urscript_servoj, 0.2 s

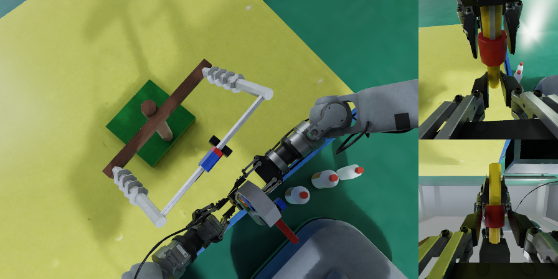R joints 12 40 -82 92 -113 -23 36, 421 38 176, 0 98 -20, -100 0 0, 40. L joints 11 -34 46 -91 -45 -1 51, 421 47 132, 0 -87 -50, -100 0 0, 16. Camera 463 91 957, 14 -13 -98, -67 -74 0
servoj([0.2107, 0.6927, -1.4286, 1.6009, -1.9794, -0.4025, 0.6286]) # right
rq_move(155) # right
servoj([0.1900, -0.5883, 0.7950, -1.5968, -0.7824, -0.0236, 0.8946]) # left
rq_move(215) # left

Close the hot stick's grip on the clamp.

servoj([0.2234, 0.6379, -1.4298, 1.5972, -1.9645, -0.4166, 0.6923]) # right
rq_move(153) # right
rq_move(255) # left
